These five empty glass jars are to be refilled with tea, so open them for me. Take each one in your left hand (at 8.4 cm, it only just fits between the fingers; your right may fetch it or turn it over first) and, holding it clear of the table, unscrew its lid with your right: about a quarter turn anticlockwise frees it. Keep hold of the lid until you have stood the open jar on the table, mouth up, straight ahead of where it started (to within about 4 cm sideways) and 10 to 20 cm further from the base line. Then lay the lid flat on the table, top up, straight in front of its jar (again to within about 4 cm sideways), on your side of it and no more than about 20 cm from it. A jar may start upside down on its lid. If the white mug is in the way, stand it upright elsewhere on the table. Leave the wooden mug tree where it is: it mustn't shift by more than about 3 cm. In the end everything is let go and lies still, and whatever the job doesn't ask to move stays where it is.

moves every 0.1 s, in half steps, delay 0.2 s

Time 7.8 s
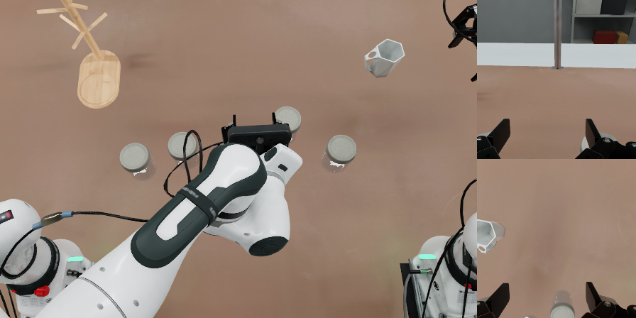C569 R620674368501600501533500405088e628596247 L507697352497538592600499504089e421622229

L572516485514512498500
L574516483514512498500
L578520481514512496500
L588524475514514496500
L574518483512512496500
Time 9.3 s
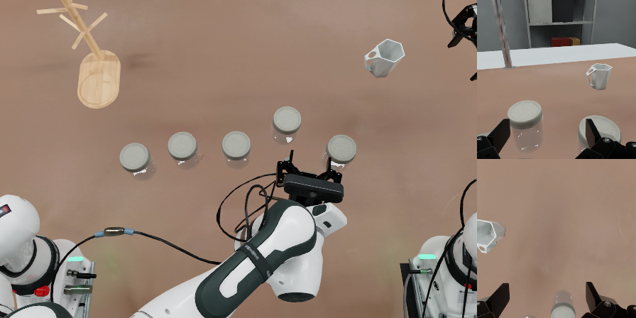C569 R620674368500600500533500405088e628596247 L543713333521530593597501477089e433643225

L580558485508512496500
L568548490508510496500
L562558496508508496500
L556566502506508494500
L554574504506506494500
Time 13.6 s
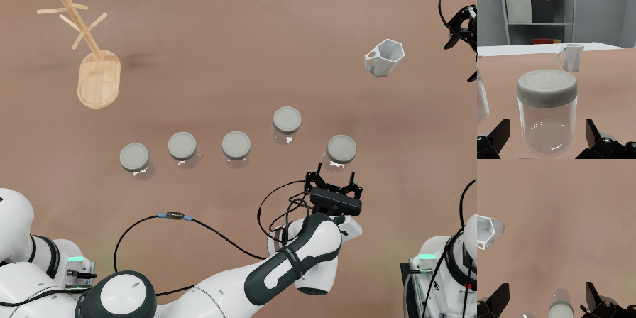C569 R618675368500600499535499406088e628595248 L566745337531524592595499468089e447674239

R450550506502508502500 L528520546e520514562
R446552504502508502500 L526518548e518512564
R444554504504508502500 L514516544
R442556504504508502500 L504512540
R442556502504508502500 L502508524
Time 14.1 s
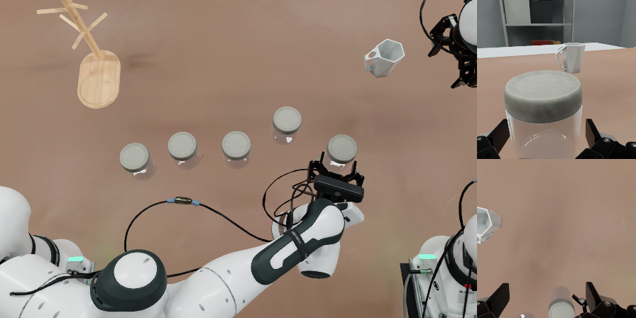C569 R612681367501600499536498407088e628595250 L569748346531523592595500468089e450678247

R442556502502508504500 L504506510
R442556502502508504500 L506506500
R444556502502508504500 L506506500
R444558502502508502500 L506506498496502500460e504484516
R444558502502508502500 L506506498496502500460e506482518
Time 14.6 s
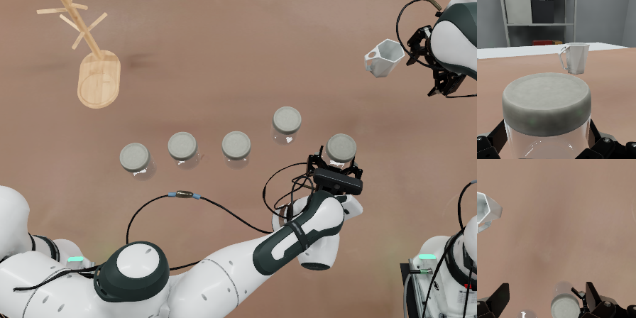C569 R603689367501600499536499407088e627594252 L569748350530523592595501469089e451678251

R444560502502508502500 L504506500496502498460
R446560500502508504500 L502506500492498500460
R452562500502510504500 L500488500494498500460
R458564500502510504500 L500470500496500500460
R466562500502510504500 L510450516
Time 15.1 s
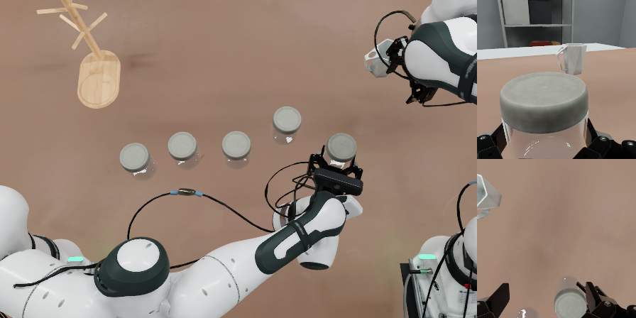C569 R594697367502600499536499407088e627593257 L570748350532523592595500467084e451677252

R470562498502508504500 L522428532
R478546498502508502500 L518434534
R482540498502508502500 L532440550
R484534498504508502500 L540452560
R486534500504508502500 L546464562504502504490
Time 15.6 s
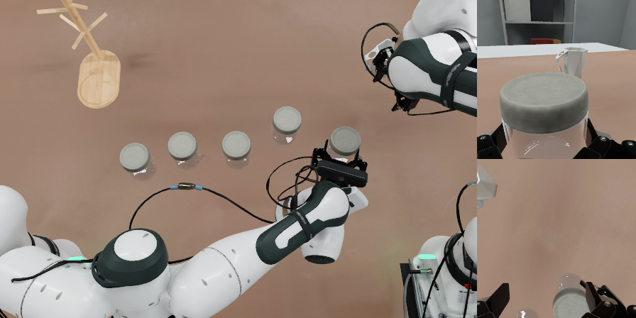C569 R589706367501600499536498407088e626593263 L572742353531525592595498468084e452674256

R490530498504508502500 L538474550504502504490
R492528498502508502500 L536478542506500504490
R492526498502508502500 L532482532508500504490
R492526498504508502500 L530486524508500504490
R492526498504508502500 L528488518508500504490
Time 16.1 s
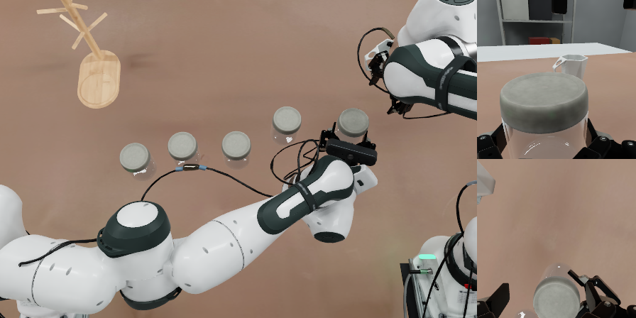C569 R588710367501600499536498407088e626592265 L577737364532527591595497468084e453674267

R492524498504508502500 L524492514506500504490
R492522496502508500500 L520492512504500504490
R492522498502510500500 L518494512504500506490
R494524498504508500500 L516494512504500506490
R494522500504508500500 L514494508504498504490
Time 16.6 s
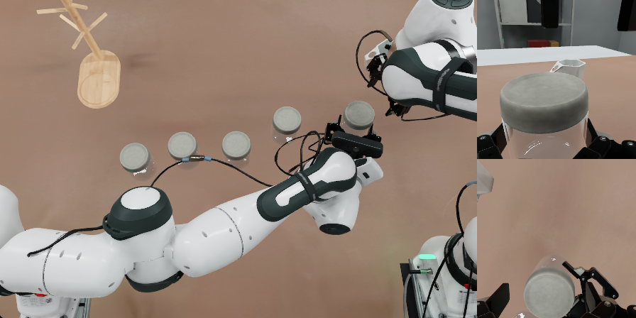C569 R588712367501600499536498407088e626592266 L581736368532525591594498467084e453678275

R496522500504508500500 L510496502504498504490
R498522500504508500500 L508498496504500504490
R498518500504508500500 L506500492504500506490e498510514
R500516500504508500500 L502500492504500506490e498506510
R500514500504508500500 L502494494504500506490
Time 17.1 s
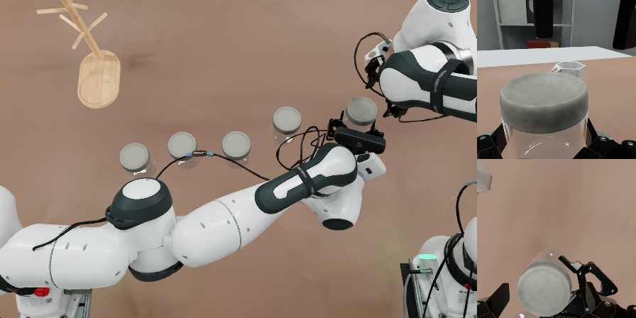C569 R587713367500600499536499407088e625592267 L582735371532525591594497467084e453681280

R500514500504508500500 L504486498
R500514500504508500500 L504484502
R500512498502506500500 L502488500
R502508498 L500496500
hold
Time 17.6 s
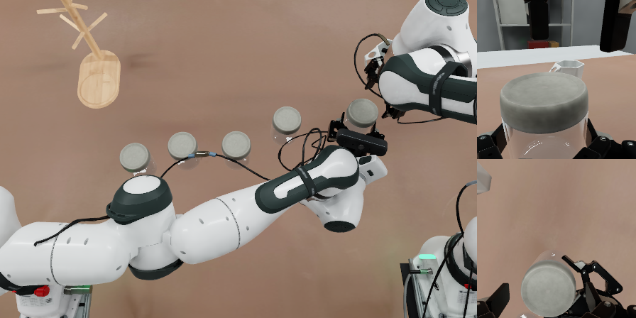C569 R587715367500600500534500406088e625592267 L583735370532525592595500467084e452682281

hold
hold
hold
R496498500
R496498500
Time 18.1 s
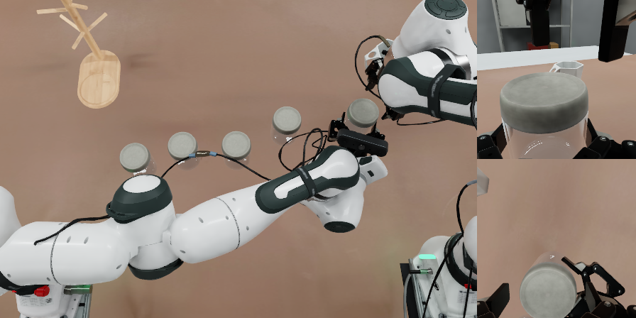C569 R587716367501600500532500405088e625592268 L583735370532524592594501467084e452682281

R496498500
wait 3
R502512504
R506526508496500500500
R508542508
R508552508
R504556506
R500556502
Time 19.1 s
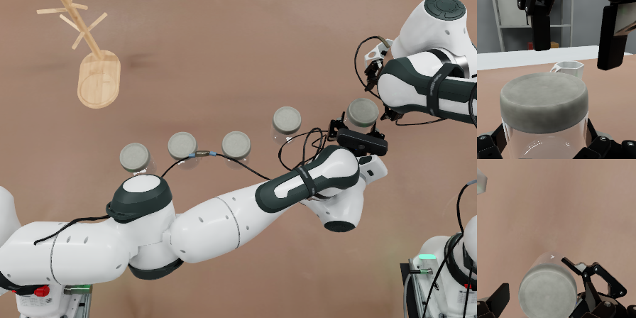C569 R587718367499600499532500405088e625592270 L583735370532525592594501467084e452682281

R502540498498496496500
R498528496500496494500
R494516494500498494500
R498510496502498494500
R496506494502500494500
